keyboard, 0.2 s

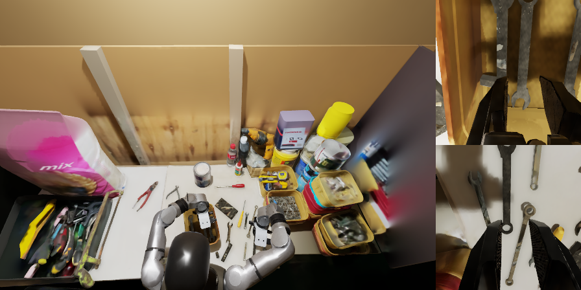R 210 933 248, -3 98 -18, -98 1 20, 22. L -53 978 327, 6 98 -17, -96 1 -27, 26. Camera 1051, 2 75 66, 100 -2 0

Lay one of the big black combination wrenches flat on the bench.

R> x1 L> f12 s3 e1 x1
